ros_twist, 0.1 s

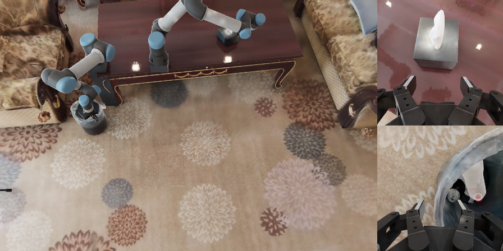R 358 -299 271, -1 0 -100, -72 -69 0, 50. L -181 903 699, -42 -29 -86, -56 83 0, 70. Camera 1570 486 2444, -47 0 -88, 0 100 0

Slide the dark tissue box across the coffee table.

right_twist: {linear: {x: -0.005, y: 0.013, z: 0.273}, angular: {x: 0.00, y: 0.00, z: 0.00}}
right_gripper: {position: 0.050}
left_twist: {linear: {x: 0.000, y: 0.000, z: 0.000}, angular: {x: 0.00, y: 0.00, z: 0.00}}
left_gripper: {position: 0.070}
